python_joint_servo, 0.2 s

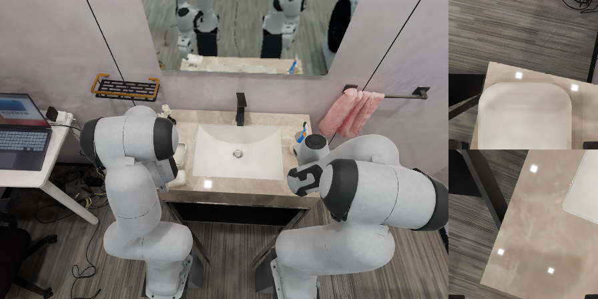R joints -2 -6 -9 -165 -33 162 -47, 350 -304 145, 6 -16 -98, 93 37 -1, 74. L joints -1 17 6 -160 -26 176 -26, 348 327 49, -1 1 -100, 98 22 0, 78. Camera -148 15 1136, 52 4 -85, 6 -100 -1
right.servo_j([-0.031, -0.102, -0.165, -2.888, -0.581, 2.827, -0.814])
right.gripper.move(0.074)
left.servo_j([-0.015, 0.298, 0.112, -2.787, -0.456, 3.073, -0.454])
left.gripper.move(0.078)

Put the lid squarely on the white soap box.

left.servo_j([-0.017, 0.309, 0.113, -2.780, -0.455, 3.075, -0.453])
